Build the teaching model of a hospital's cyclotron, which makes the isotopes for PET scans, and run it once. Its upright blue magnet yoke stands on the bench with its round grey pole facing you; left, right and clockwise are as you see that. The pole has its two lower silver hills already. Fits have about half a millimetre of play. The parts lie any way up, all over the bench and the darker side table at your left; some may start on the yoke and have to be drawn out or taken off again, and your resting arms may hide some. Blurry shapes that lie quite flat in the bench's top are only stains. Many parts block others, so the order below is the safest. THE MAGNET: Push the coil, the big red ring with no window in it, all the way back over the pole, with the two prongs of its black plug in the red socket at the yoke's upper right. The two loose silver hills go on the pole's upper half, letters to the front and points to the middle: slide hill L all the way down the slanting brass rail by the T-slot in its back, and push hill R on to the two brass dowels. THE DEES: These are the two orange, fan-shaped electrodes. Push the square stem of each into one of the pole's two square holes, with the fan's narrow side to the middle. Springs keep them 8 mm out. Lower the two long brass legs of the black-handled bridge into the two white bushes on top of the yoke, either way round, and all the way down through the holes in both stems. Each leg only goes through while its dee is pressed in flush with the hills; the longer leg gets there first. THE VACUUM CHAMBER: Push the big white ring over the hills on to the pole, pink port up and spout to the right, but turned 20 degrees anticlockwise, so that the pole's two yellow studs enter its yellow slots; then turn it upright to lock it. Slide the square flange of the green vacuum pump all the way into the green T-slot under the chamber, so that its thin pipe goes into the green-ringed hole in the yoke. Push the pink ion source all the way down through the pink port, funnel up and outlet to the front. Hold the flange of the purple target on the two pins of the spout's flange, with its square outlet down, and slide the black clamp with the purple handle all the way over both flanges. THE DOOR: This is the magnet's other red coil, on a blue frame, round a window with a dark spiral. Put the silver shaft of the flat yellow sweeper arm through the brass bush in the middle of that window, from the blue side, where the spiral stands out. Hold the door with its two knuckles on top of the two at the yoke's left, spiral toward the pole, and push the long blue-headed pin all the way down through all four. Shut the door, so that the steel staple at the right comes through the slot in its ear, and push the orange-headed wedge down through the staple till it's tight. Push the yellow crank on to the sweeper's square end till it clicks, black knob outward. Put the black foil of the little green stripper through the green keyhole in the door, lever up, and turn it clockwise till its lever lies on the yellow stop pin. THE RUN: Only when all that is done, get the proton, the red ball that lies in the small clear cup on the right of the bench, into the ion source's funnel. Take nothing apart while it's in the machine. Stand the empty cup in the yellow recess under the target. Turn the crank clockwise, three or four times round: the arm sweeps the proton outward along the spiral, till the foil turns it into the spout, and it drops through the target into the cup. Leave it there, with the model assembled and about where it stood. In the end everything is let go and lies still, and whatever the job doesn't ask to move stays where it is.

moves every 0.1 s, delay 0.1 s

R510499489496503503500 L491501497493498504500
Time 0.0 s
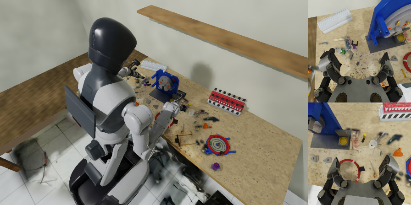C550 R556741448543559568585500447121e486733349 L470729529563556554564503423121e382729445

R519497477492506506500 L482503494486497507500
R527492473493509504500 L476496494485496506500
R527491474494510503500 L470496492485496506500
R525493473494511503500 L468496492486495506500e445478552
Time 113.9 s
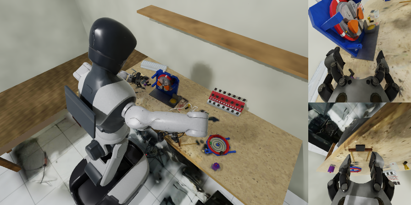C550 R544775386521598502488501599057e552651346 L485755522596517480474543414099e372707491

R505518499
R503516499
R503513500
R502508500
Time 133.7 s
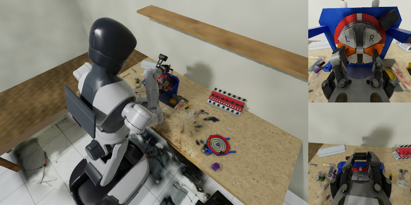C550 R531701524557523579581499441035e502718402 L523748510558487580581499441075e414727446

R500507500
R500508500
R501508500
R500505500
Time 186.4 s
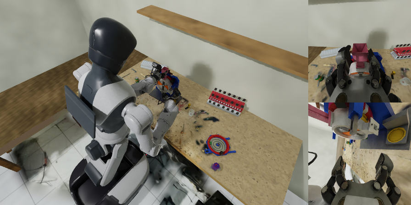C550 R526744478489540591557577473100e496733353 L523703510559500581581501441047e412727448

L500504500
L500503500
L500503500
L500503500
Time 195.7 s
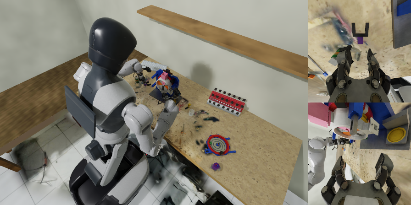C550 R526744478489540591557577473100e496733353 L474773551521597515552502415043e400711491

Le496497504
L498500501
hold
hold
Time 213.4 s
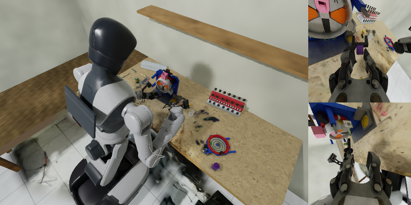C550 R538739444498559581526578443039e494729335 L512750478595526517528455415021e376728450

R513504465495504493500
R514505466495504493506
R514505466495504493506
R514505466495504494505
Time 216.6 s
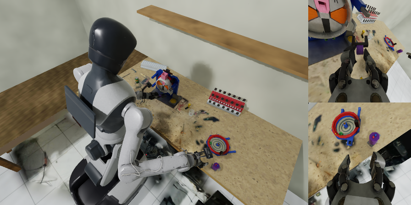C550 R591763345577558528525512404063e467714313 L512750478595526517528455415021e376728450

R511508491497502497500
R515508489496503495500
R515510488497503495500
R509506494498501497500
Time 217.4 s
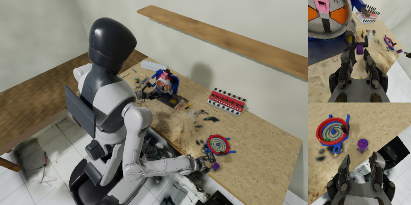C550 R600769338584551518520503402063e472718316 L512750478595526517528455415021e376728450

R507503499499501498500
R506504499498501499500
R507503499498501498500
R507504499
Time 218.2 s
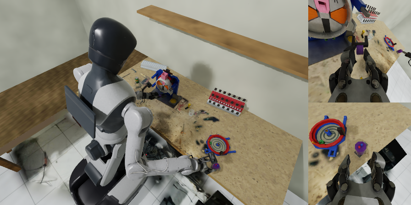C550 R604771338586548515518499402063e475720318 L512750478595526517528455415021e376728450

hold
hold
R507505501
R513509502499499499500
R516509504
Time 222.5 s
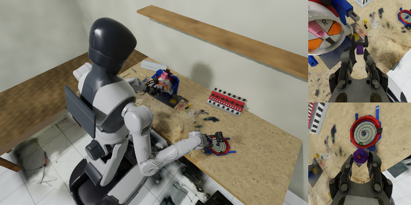C550 R602753376562572533510534406043e494723324 L515743479584553511519490402021e385725468

R491495536505499506490
R491496536505499506490e510507518
R491497536506500506490e510507519
R491497538506500506490
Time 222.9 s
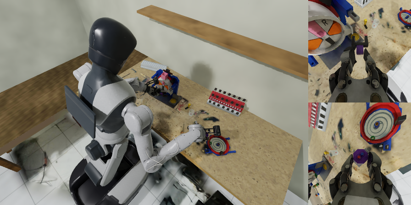C550 R598752390554575538507541409043e498725330 L515743479584553511519490402021e385725468

R490497537506499507490
R490498536506499506490
R490499535505500506490
R488501535505500507490
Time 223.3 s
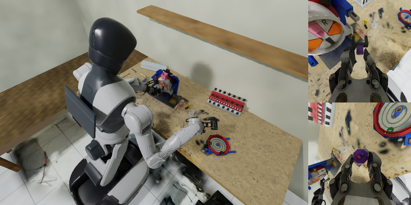C550 R594751404547577544502549413043e501727336 L515743479584553511519490402021e385725468

R490500535505500507490
R490501535505500507490
R489500536505500506490
R488501536505500506490
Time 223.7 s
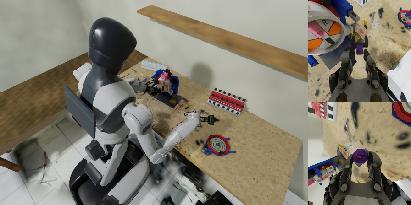C550 R589752418539578549497555416043e504729343 L515743479584553511519490402021e385725468

R488501536506500507490
R488501535506500507490
R488501535505500507490
R487501536505499507490
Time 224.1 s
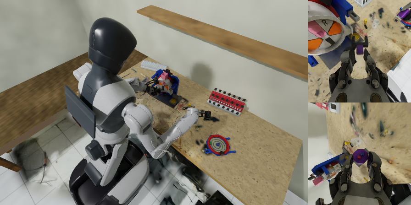C550 R584752431532577555491560421043e505730352 L515743479584553511519490402021e385725468

R487500536505499507490e496503531
R487501536506500507490e493503533
R486500538507500507490
R486502536506500507490
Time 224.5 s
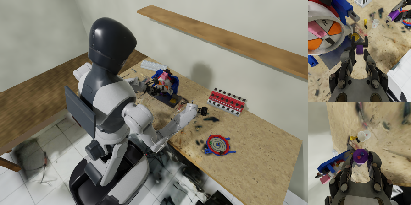C550 R579753445524576560485564425043e504731363 L515743479584553511519490402021e385725468

R486501536505500507490
R485501535505500507490
R484501536506500507490e490497532
R484502536506500508490e488496533
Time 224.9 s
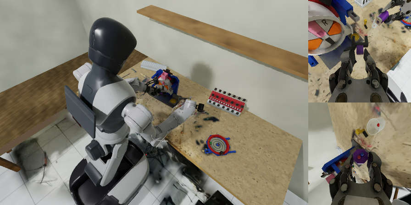C550 R574754458517574565478568430043e502731372 L515743479584553511519490402021e385725468

R483501536506500508490
R483500535506500508490
R482501534506500508490
R490500521504500505490
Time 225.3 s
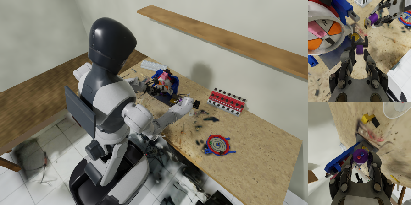C550 R567755472510570571470570435043e498729383 L515743479584553511519490402021e385725468

R490500518504499504490e490494520
R490500519504500505490e489493521
R485499523505500507490
R492499513503500503490
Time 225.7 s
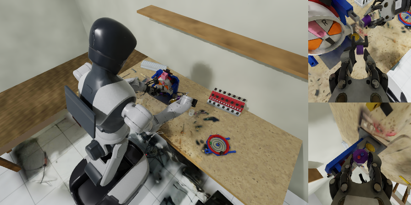C550 R563755479505567575466571439043e494727390 L515743479584553511519490402021e385725468

R494500509502500502490
R493500509502500503490
R491499510502500503490
R493499509502500502490
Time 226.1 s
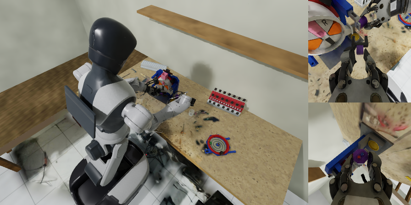C550 R560755483503565576463571441043e493726393 L515743479584553511519490402021e385725468

R494500508502500502490
R495500507502500502490
R495499506502499502490
R495499506502499502490
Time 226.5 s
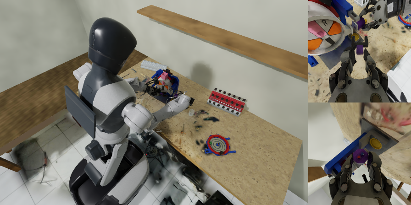C550 R558756485501563578461572442043e491726394 L515743479584553511519490402021e385725468

R497499505
R498499503
R500499502
hold
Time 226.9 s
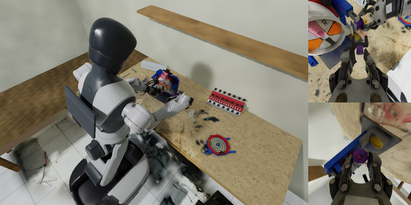C550 R557756487500562578460572443043e491725395 L515743479584553511519490402021e385725468

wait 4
R497499502
R495498504
R494498504
R494499503
R496500502
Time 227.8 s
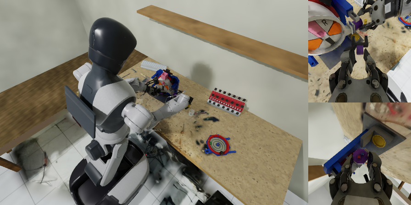C550 R556755488499561579460572444043e490725396 L515743479584553511519490402021e385725468

R498500500
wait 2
R499500500
R498500501
R497500501
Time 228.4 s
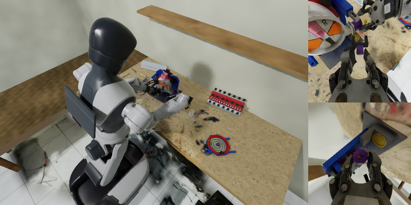C550 R555755489499562579460572443043e490725396 L515743479584553511519490402021e385725468

R498500501
R499501501
R499501501
hold
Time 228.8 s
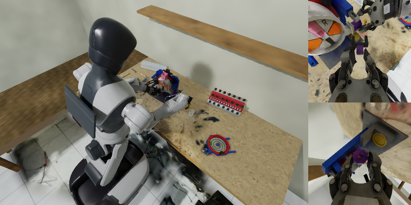C550 R554755489500562579460572443043e489725396 L515743479584553511519490402021e385725468

R498500501
R497501501
R497500502
R497501502
R497501502
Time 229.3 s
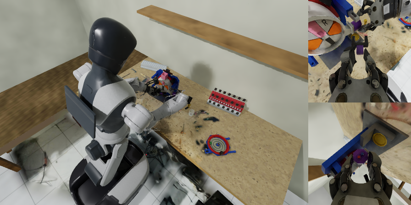C550 R554755489500562579460572443043e489725396 L515743479584553511519490402021e385725468

R497500501
R497500501
R497500502
R498501501
R499501500
hold
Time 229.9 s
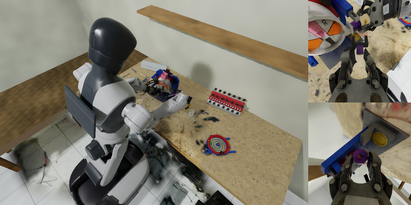C550 R554754490500562579460572443043e488725396 L515743479584553511519490402021e384725468

L494501500500506495490
L488503500499512489490
L482509504498512489490
L482510504497512489490
L482508504496512488490
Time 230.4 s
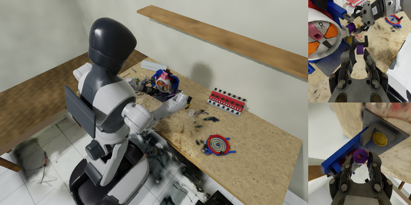C550 R554755490500562579460572443043e488725396 L511743478592538494499487401021e376722470

L482508505495511489490
L481506506493511489490
L481503507492511489490
L481501510490509491490
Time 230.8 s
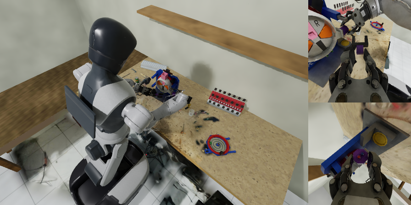C550 R554755490500562579460572443043e488725396 L504744478595519474477480405021e371719473

L481498510488508491490
L480495511487507492490
L479493513485506493490
L481490514483504494490e499490516
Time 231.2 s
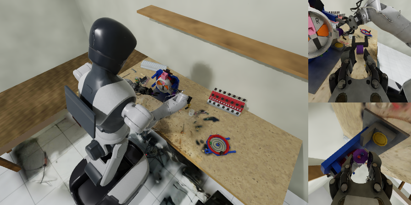C550 R554755490500562579460572443043e488725396 L495742481591499459461467414021e371717477

L483491514483502497490e497487519
L485493509483502499490
L488492508482500499490
L492494505482498500490
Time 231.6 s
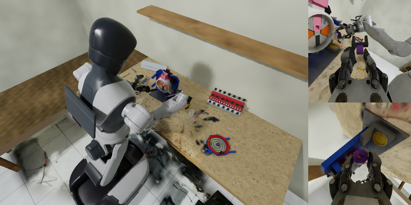C550 R554755490500562579460572443043e488725396 L489737486590482460456448427021e370713482

L495497503482498502490
L501499500482496502490
L505501498483494502490
L510504495483493503490e500502498
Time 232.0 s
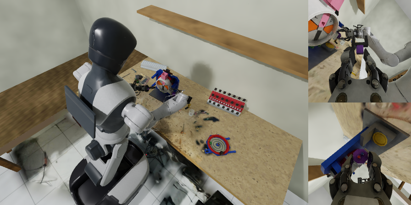C550 R554755490500562579460572443043e488725396 L488736488592474471461430440021e369711485

L514506493482492503490e502505495
L518507490483491503490
L521509489484491503490
L523511487484490502490
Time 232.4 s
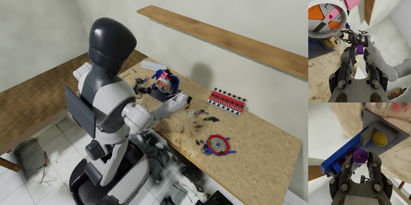C550 R554755490500562579460572443043e488725396 L495739486596473490472415455020e370714481

L525512488485488502490
L527514486485488503490
L528515486486488503490
L528516486487488503490
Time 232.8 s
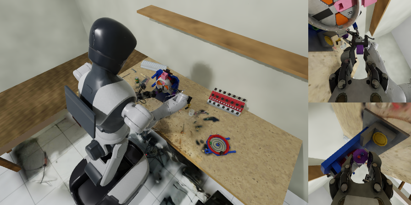C550 R554755490500562579460572443043e488725396 L506744481597477513482406470020e377721472

L528516487487487503490
L526515488488487503490e527515462
L522513490490488503490e525512464
L515511494493490502490
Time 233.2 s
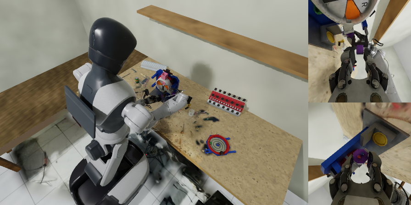C550 R554755490500562579460572443043e488725396 L517750476593485534491402484020e387728459

L513509496494491502490
L512509497495491503490
L510506496495493502490
L508506498496494502490
